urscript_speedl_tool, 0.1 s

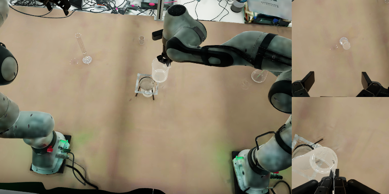R 132 948 637, 1 100 1, 92 -2 38, 4. L -402 789 818, 4 100 -4, 94 -5 -35, 88. Camera 1211, 2 90 43, 100 -2 0

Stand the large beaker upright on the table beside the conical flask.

speedl(in_tool([-0.011, 0.141, 0.004, 0.00, 0.00, 0.00]), a=5) # right
rq_move(255) # right
speedl(in_tool([0.001, -0.044, 0.037, -0.03, 0.14, 0.41]), a=5) # left
rq_move(0) # left
